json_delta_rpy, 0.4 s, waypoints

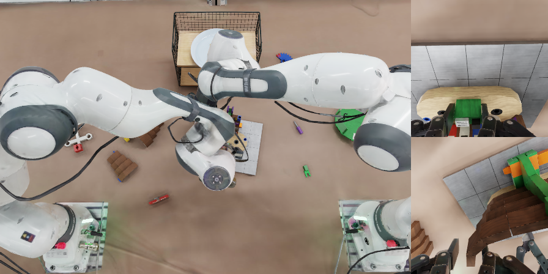R 344 76 110, -39 26 -88, -57 -82 1, 32. L 273 -14 48, 50 -10 -86, 21 98 1, 35. Camera -41 28 1065, 32 2 -95, -1 -100 -3

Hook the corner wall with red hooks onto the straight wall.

{"right": {"position": {"x": -3.1, "y": -8.1, "z": 19.5}, "rotation": {"roll": 0.9, "pitch": 0.5, "yaw": 0.0}}, "left": {"position": {"x": 0.1, "y": 2.5, "z": -3.0}, "rotation": {"roll": 0.2, "pitch": 0.4, "yaw": 0.4}, "grip": 0.00}}
